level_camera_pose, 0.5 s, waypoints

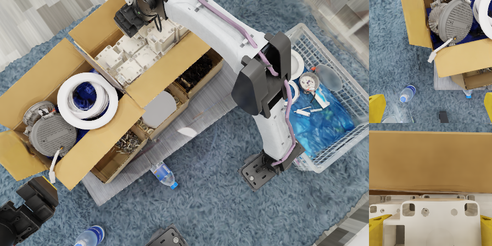R -130 577 405, -38 85 36, 68 0 73, 74. L -299 436 -66, -29 88 36, 80 2 60, 94. Camera 996, 0 98 18, 100 0 0
R468644351462585536568500573074 L425609233471588536580502560094

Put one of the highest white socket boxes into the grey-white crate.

R476618347454575547571500570033
